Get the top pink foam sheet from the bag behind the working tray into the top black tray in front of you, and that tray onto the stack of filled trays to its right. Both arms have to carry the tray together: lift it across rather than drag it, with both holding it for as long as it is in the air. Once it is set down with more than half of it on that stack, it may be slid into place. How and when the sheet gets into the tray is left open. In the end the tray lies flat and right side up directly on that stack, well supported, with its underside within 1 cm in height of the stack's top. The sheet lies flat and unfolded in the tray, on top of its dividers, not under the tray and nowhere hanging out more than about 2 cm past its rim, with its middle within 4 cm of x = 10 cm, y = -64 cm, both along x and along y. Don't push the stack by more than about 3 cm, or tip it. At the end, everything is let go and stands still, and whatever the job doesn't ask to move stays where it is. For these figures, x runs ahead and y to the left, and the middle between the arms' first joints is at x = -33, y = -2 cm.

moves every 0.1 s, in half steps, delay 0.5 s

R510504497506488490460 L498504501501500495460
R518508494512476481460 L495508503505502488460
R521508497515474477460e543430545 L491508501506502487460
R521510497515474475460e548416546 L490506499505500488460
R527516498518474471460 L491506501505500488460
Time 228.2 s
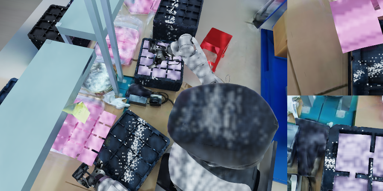C563 R505708416419558505505497600121e605714371 L428734265432556547558502582121e534732201

R525512499515474475466 L492506502506502487474
R524510497515474477482e527414533 L491508501505502485490
R522508498516474476493e528400532 L489508502504502486500
R527514498518474471500 L489506502505502488500e470494488
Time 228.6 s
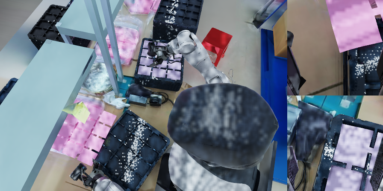C563 R508709414428569496485489598062e610705376 L427736265437560550559494581062e531732202

R526514496516474472500 L490508499505500488500e470494481
R524510497515474475500 L492510498504502486500
R524506497516474476500e503378512 L495508503504502486500
R525506499516474476500e496366505 L490506499505500488500
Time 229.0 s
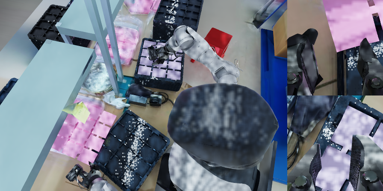C563 R513711413441581492463483591028e614689383 L426737266445564553559485579037e526732203

R530510503516474472500 L491508501506502487500e471490478
R531516501518474471500 L490508499505502488500e467486468
R540514504520472467500 L490510499502502487500
R538512501518472468500e416356452 L493508504504502486500
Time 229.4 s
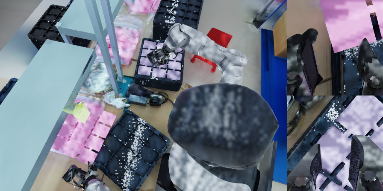C563 R517714411457590490443482580028e615668386 L424739266452567556558477578037e520730201

R536512502518472468500 L492508502505502488500e471486478
R530512496518474471500 L490508499506500487500e469482467
R525512492515474475500 L492512498504502486500
R521514476513478478500 L492508502504502486500
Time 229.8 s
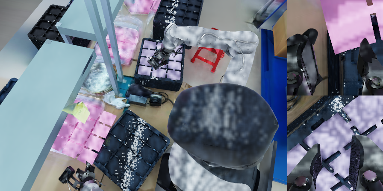C563 R521716410473596493426484565028e608638383 L423741266459569559557468576037e515728199

R519514465511482479500e447454462 L492508502504502486500e472482480
R514516445507488484500e442448448 L491506501505502488500e470478469
R513516436508494486500 L492510498503502489500
R511512456506496490500 L496508500502502492500
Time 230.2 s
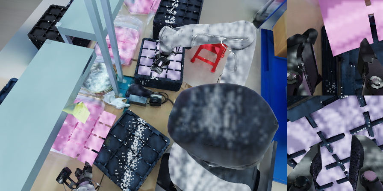C563 R527718409493600502413492548028e594619375 L421742267466570563554460574037e509726195

R506510455503498494500 L498506501500502493500e482484478
R501512439502502496500e458470453 L497504502502502492500e479480473
R503514426501502495500e453468444 L495508499500502493500
R505510458501500495500 L497506499
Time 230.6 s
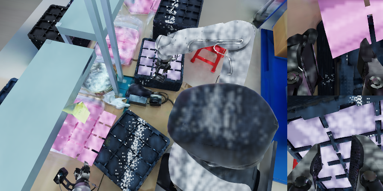C563 R529721399503600508409499541028e586611368 L420743267474571566551452572037e504723192

R503510459502500496500 L498504501501500495500e487484482
R500512442502504496500 L498506501502500492500e482480478
R503514426 L494510497502502492500
R504510456 L496506500501502495500
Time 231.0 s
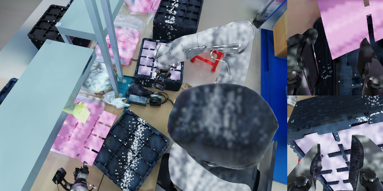C563 R529723388506599509409501542028e579606361 L419744267478571567549449570037e501720189

R504510456502502496500 L497504499501500495500
R499514440502504496500 L499504503502500492500e483482487
R501516427501502495500 L497506502504502491500e478478483
R504510456 L495506496
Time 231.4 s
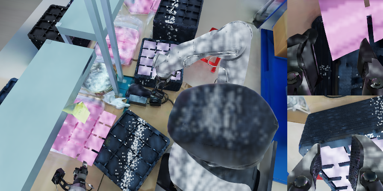C563 R529725377508599510410503544028e573603354 L419745267482570569547445569037e498718187

R504510456 L496506498500500496500
R501512439503502498500 L497506502502500492500
R502516429502502496500 L497506502503502489500e481484495
R502510457e484502489 L498504504501502495500e484482489
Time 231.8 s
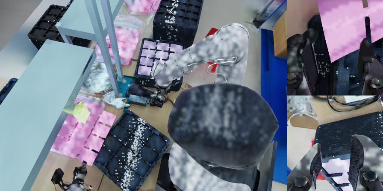C563 R529728365510599510412504547028e569601347 L418746268486570570545441567037e496716187

R504510456501500495500e486504492 L495506499500500496500
R500514437501504497500 L498506501502500492500
R501516427501502497500 L496506500504502491500
R503510454 L498504504501502495500e487486494
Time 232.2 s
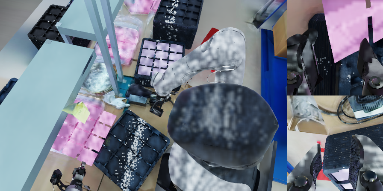C563 R529730354511599511413504549028e564601341 L418747268490569572542437566037e494714186

R503510454502500496500 L497504502501500495500e486482492
R502514441502504496500 L496506498500502493500
R502516429502502496500e471512478 L495508499502502492500
R501510455e481508495 L497504502501500495500
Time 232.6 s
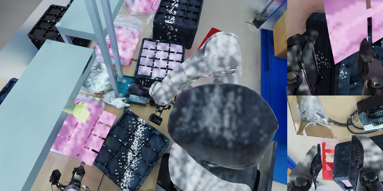C563 R529732342513599511414506551028e560601336 L417748268494569573540435565037e491711186

R501510451499500498500 L499504503503500494500
R499514440501504497500 L499504503504502491500e485484497
R500516430 L497506502504502491500e482480497
R500510453e477516504 L496506498
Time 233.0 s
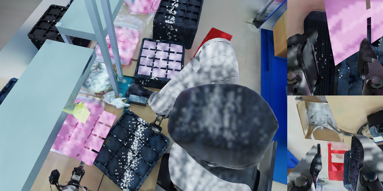C563 R529735331515598512416506554028e555602330 L416748268497568574537432564037e488709186

R502512452501500497500e473520514 L497506499500500496500
R501514434500504496500 L496506500502500492500
R500518426500504496500 L495506503504502491500
R501512455e471522506 L498504504501500495500e487486501
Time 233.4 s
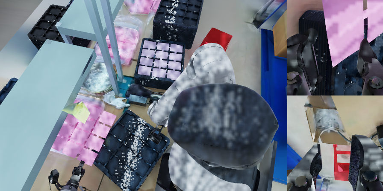C563 R529737320517598512417508556028e551604328 L416749268502566575534429561037e486708187

R505518458e464530514 L498502504501500495500e486482499
R506524443498502497500 L496506498500502493500
R507526440500502496500 L496506498502502492500
R503518466e467532508 L499504503501500495500
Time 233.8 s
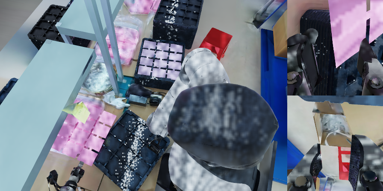C563 R529739308519597512419509558028e545608327 L415750268505565576531426560037e484706188

R507522480e468536524 L499504503501500495500
R510526478 L499504503e488486503
R509524481 L499504503502502496500e487482501
R505522485e476532514 L498504497
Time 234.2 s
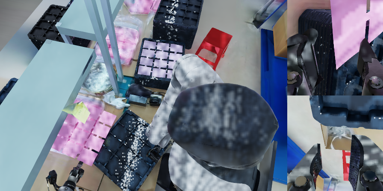C563 R529743299520597512420509559028e538614326 L414751268508563577528424559037e482704189

R505518488e476534526 L496504498500500496500
R508514486498502497500
R506512490
R503512494
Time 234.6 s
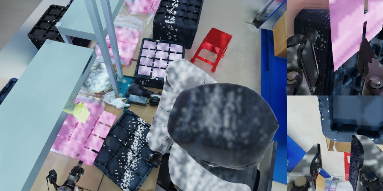C563 R531748295521597513420509559028e533620327 L414751269511561578526422557037e480702191

R503512494e484530521 L501502502501500497500e492486498
R503510494e484532528 Le489484497
R506506490 L497504495
R501502495
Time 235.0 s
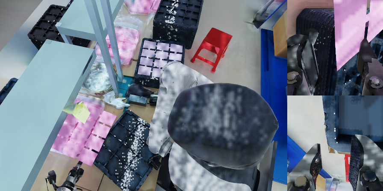C563 R531751294521597513420510559028e529625329 L413751269511561578524422558037e479701191

hold
hold
hold
hold
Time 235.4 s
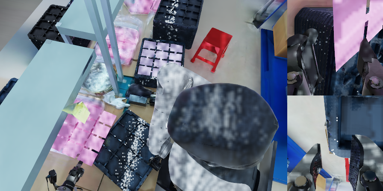C563 R532753293522597513420510559028e527628331 L414752269512561578524422558037e478700191

hold
hold
hold
R502512499 L502514511
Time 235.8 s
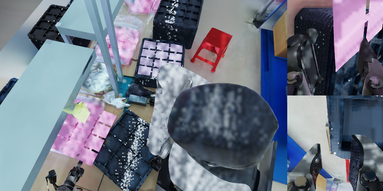C563 R532753292522597513420510559028e527629332 L414752269512561578523421557037e478700191

R501522497501502502500 L502524522
R503518498 L505520520
R503514498e487530517 L504512519
R502516499e487534522 L502510520
R506514494 L505510525
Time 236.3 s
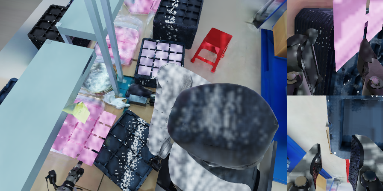C563 R532753292521597513420510559028e527630332 L413752269512561579523421557037e478700191

R503508498 L504506514
R500506500 L503504512
R500506500e493522516 L503502512e491490505
R500508500e493526520 L505502516e491490505
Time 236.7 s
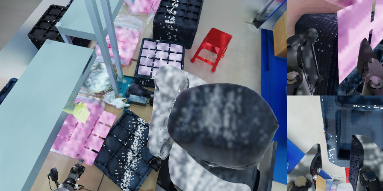C563 R532757292521597513420509560028e525633332 L414756273512561578523421557037e477700194

R502508496 L504504511
R501506497 L504500514
R500504500 L504500514
Re498512508 L503500510
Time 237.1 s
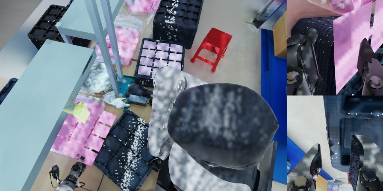C563 R532758292520597514420508560028e524636334 L414756277512560579523421557037e477701196

Re498512508 L503500505
hold
hold
hold
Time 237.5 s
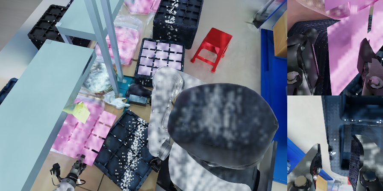C563 R532759292521597513421509560028e523639336 L414757278512561578523421557037e476700196

hold
hold
hold
hold
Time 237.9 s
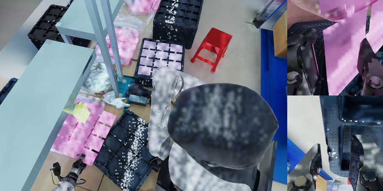C563 R532760292521597513421509560028e523640337 L415757279512561578523421557037e476700197

L501500502501502497463
L500500500502502499463
L497500499500500500477
L499500498500498500489
L500498500500500500489
L502500499500500500489
L500470500505500492490
L501440502509500488490
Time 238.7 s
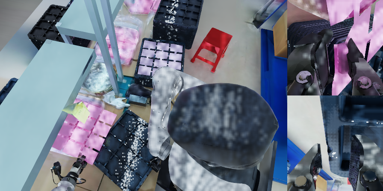C563 R532760292521597513421509560028e523640337 L415757279513561578523421557011e476700197

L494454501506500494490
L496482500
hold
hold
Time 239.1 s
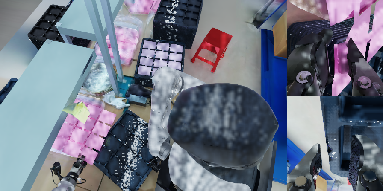C563 R532760292521597513421509560028e523640337 L416755279515559579521420556011e476700197

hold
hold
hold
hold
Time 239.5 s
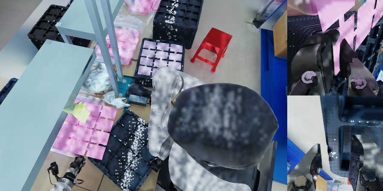C563 R532760292521597513421509560028e523640337 L415749279516557581519418554000e475698197

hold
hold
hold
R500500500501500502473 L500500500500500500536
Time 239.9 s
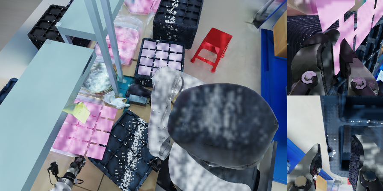C563 R532760292521597513421509560028e523640337 L415749279516557581519418554000e475698197

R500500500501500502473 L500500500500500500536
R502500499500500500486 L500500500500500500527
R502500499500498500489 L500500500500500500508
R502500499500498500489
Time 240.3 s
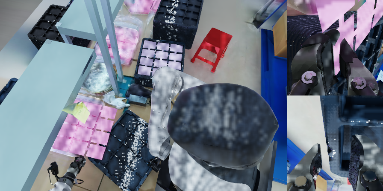C563 R532760292521597513421509560028e523640337 L415749279516557581519418554000e475698197

R502500499500500500489
hold
R505498509 L510502497502498499500
R509494515 L521506492503496498500
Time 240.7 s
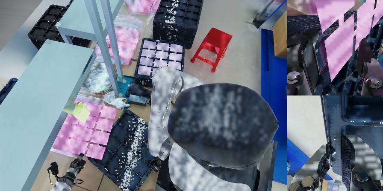C563 R532760292520597513421508560012e523640337 L415749279516557581519418554035e476699196

R513496530 L525510487504494495500
R515498537 L523510489502494496500
R510500529 L515506494
R508500525e508502525 L512504493502498499500
R510500524e508502525 L512502493503496498500
R511500523 L511504491
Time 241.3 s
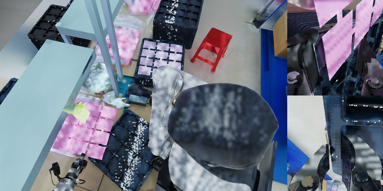C563 R534759294520597513420508560012e524639339 L418750279516555582516417553035e478700193

R509500520 L510504494502498499500
R504500514 L505502497
R503500512 L506504494502496499500
R504502514 L508504493
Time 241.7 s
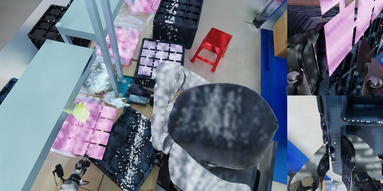C563 R536759299520597513420508559012e525638343 L421750278514554583514416552035e480702189

R505502516 L512504493501498497500e507496480
R506502515 L513502495502496496500e508496482
R504502511 L509506492
R502502508 L504506495
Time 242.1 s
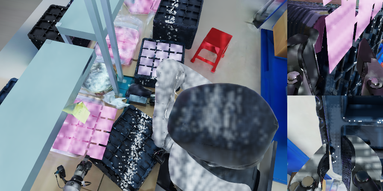C563 R537759302520597513420508560012e526638345 L423751277513553584513415551035e482702186

R500500504
hold
hold
L497514511
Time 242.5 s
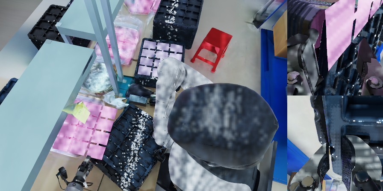C563 R538759304520597513420508560012e527638347 L425752276513552585511414551035e483702184

L497524523
L502522522
L502514520
L501510521
L502508520
L501506513
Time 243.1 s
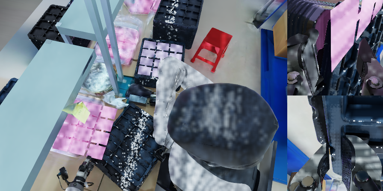C563 R538759305520597513420508560012e527637347 L425754278512552585511414550035e483703185

L502504511
L501502513
L502502515
L502502515
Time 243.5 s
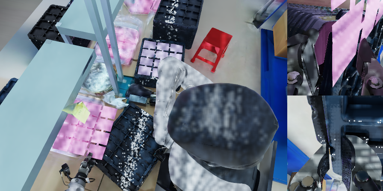C563 R538759305520597513420508560012e527637347 L425756282512551585511414550035e483705188

L502504511
L500502504
hold
hold
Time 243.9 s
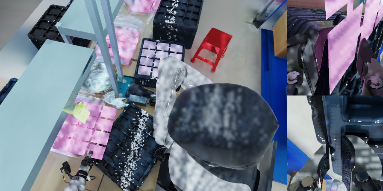C563 R538759305520597513420508560012e527637347 L426756285512551585511414550035e483705189

hold
hold
R503500505 L501502502503500501500
R503498510 L502502503507500500500
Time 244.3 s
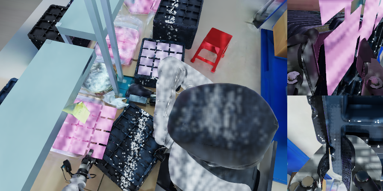C563 R538759305520597513420508560012e527637347 L426756286512551585511414550035e482705190

R504498511 L503502505506500499500
R503500510 L503504505508500498500
R504502507 L504500507511500498500
R502502503 L504502502
hold
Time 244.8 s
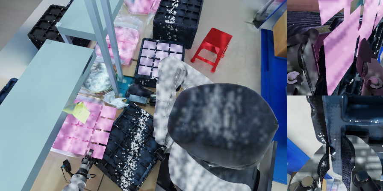C563 R539759306521597514421509560012e528637348 L426757286512550586511413549035e483706191

hold
hold
hold
hold
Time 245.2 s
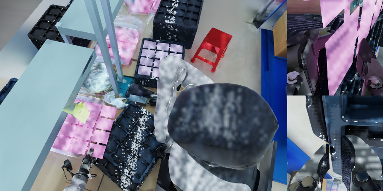C563 R540759307521597514421508560012e528637348 L426757287513546588510411545035e483707192

hold
hold
hold
L500500500500500500464
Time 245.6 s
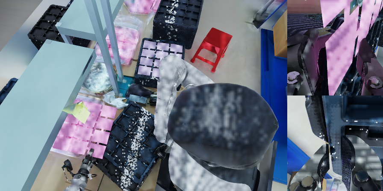C563 R540759307520597514421508560012e528637349 L426757287513545588510411544035e483707192

L500500500500500500464
L500500500500500500478
L500500500500500500491
L500500500500500500491
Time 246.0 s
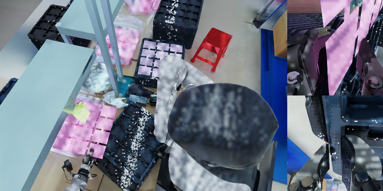C563 R540759307520597514421508560012e528637349 L426757287513545588510411544035e483707192

L500500500500500500491
hold
hold
hold
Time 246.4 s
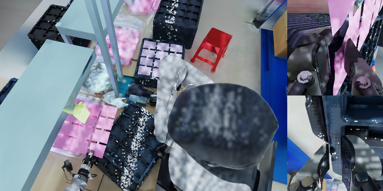C563 R540759307520597514421508560012e528637349 L426757287513545588510411544009e483707192

hold
L500488500496500498491
L500476500494500497491
L498468501494500501491
L498466501494500501491
L498478501
L496490500
L497498499
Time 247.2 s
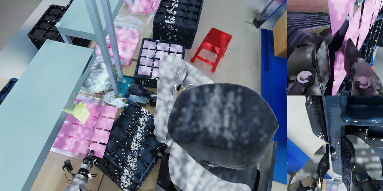C563 R540759307520597514421508560012e528637349 L427755287513547587508412546009e483706191

hold
hold
hold
hold
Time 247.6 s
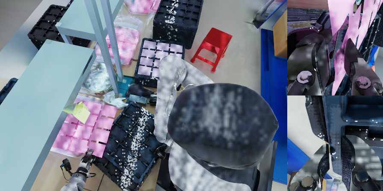C563 R540759307520597514421508560012e528637349 L427752287513549586508413549009e482705189

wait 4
L526492496508504493491
L552486490513508487491
L567494484510512489491
L571500483504514495491
L556500488503512498491
L557500487502512499491
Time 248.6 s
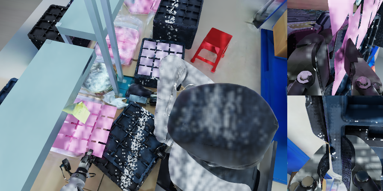C563 R540759307520597514421508560012e528637349 L428750287515547587508412547009e483705188

L566502486500514500491
L564502486500514500491
L564502486499516498491
L570502484499516498491
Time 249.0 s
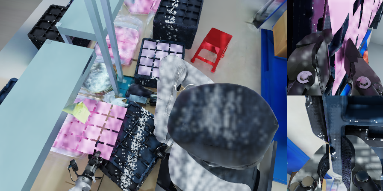C563 R540759307520597514421508560012e528637349 L441749284525542587508409541009e487706182

L565504487502514499491
L566504486502514499491e519502482
L572504485499516498491
L562502487499514498491
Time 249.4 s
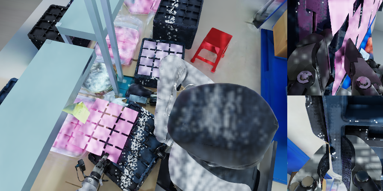C563 R540759307520597514421508560012e528637349 L453749281533542584512409541009e490705177

L555504486500512500491
L551506488500512500491
L545506490500510500491
L537504492500508500491
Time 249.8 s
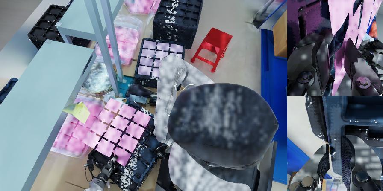C563 R540759307520597514421508560012e528637349 L467750279543542580516409539009e493705173

L524504493
L518506494498502501491
L517510493
L517510493499502503491
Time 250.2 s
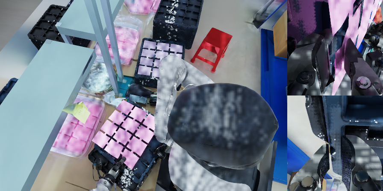C563 R540759307520597514421508560012e528637349 L476750276549542577520409537009e495704170

L515510494
L515508494
L515510494501502502491
L513508495
